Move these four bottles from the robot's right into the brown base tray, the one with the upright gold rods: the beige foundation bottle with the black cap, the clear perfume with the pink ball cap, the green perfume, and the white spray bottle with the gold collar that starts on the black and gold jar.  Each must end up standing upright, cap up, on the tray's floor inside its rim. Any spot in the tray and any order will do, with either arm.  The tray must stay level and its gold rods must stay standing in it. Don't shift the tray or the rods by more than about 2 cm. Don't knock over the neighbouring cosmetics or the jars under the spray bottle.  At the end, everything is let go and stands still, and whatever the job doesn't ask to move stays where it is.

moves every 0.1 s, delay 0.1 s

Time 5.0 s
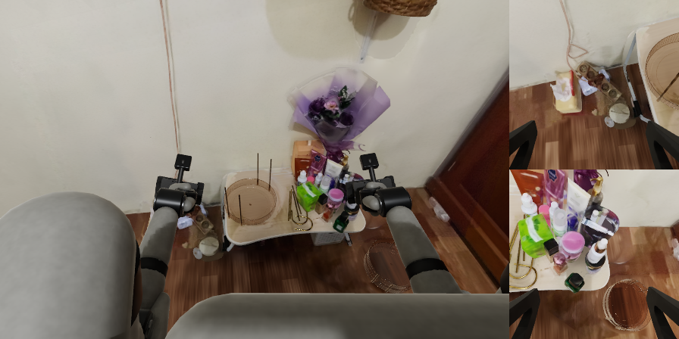C546 R588658383517566573597477498089e573605267 L440659386485566574597524498089e452604269

B518508500
B518508500
B518508500
B518507500
B518507500
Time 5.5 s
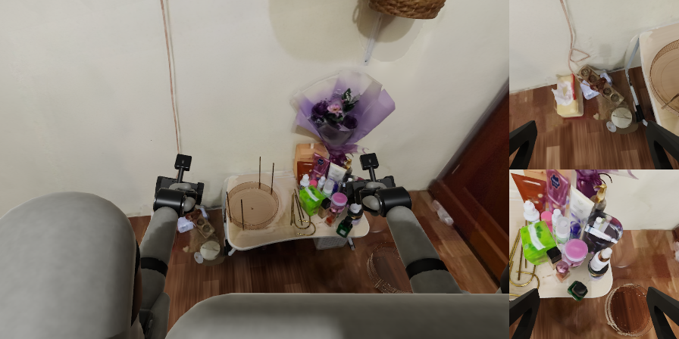C546 R588658383516566573597477500089e575604267 L440658384484566574597524499089e454604267

B514505500
B509504500
B505502500
hold
hold
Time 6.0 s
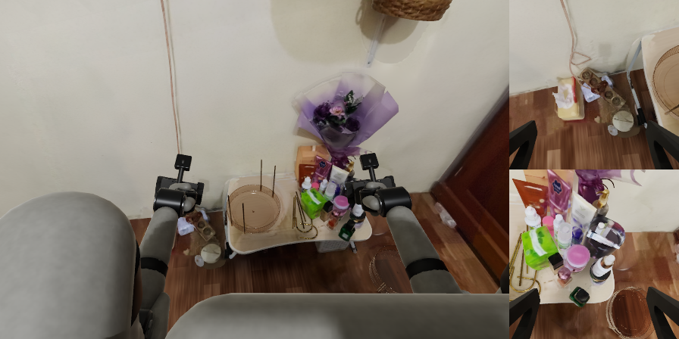C546 R592656380516566573597477499089e579603264 L444657381485566574597524499089e458602265

hold
R502500495 B506503500
R504500491 B510505500
R505502487 B515507500
R506502487 B517508500
R506502487 B518508500
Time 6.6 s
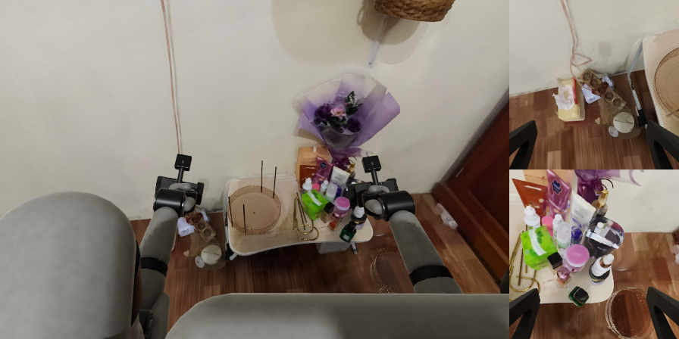C546 R593656378516566574597477499089e580604261 L444657382485566574597524499089e457602265

R506502486 B518508501
R506502486 B518508500
R505503486 B518509500
R506503486 B518509500
R505503486 B518509500
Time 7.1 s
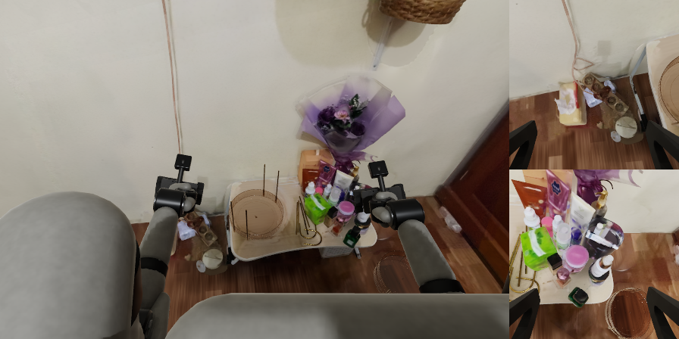C546 R590656379516566574597477500089e576605262 L438657387484566574597524500089e452602271

R505502486 B518508500
R505502486 B518508500
R506502486 B518508500
R505503486 B518508500
R505503486 B518508500
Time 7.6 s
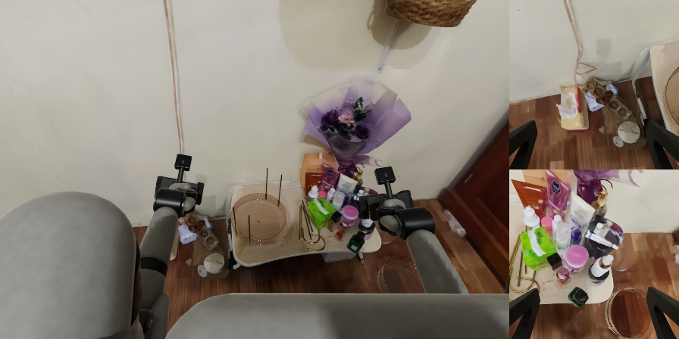C546 R593654371517566573597477498089e575604254 L438655388485566574597524498089e450600271

R505503486 B518508500
R505502486 B517508500
R505502487 B517509500
R505502487 B517509500
R505502486 B518509500
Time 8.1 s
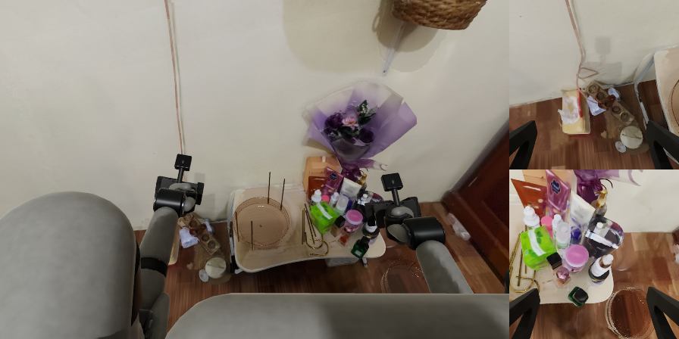C546 R598659364517566573597477498089e580609247 L441660386485566574597524498089e454605269

R504501487 B518508500
R504502487 B518508500
R505501487 B518508500
R504502487 B518508500
R504501487 B518508500
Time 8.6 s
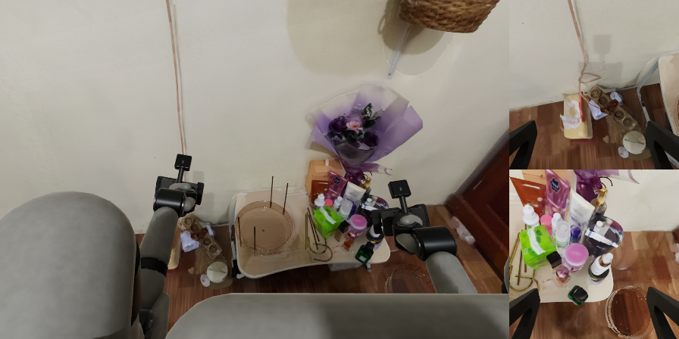C546 R601655357517566573597477499089e581605241 L441656384485566574597524499089e454601268

R504501488 B518508500
R505500488 B518508500
R504501488 B518508500
R503501488 B518509500
R503501488 B518509500
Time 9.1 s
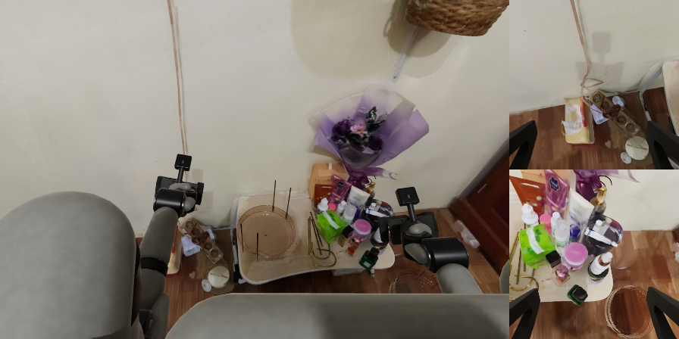C546 R603653356516567573597477499089e582601239 L440653388484566574597524499089e454598271

R504500488 B518509500
R504500488 B518508500
R504500488 B518508500
R503501488 B517508500
R503500488 B517508500
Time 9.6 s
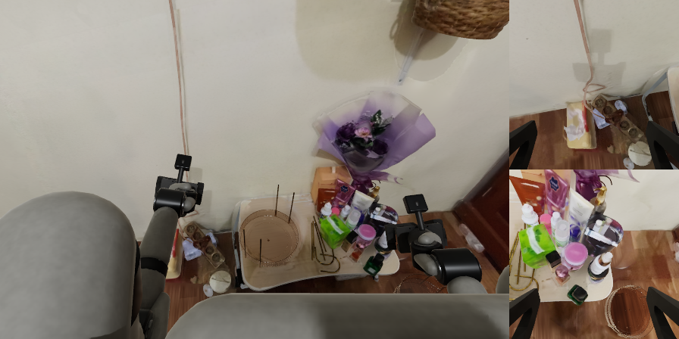C546 R607659344517567573597477499089e583606228 L441659382484566574597524499089e455604266

R504500488 B517508500
R504500488 B518508500
R503500488 B518508500
R503500488 B518508500
R503501488 B518509500
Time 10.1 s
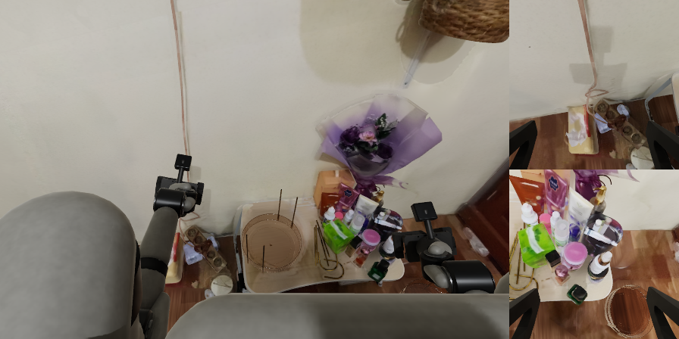C546 R606662339517567573597477499089e579608223 L438662382484566574597524499089e451607266

R504501488 B518509500
R503500488 B518509500
R503500489 B518508500
R503500489 B518508500
R501500493 B513506500
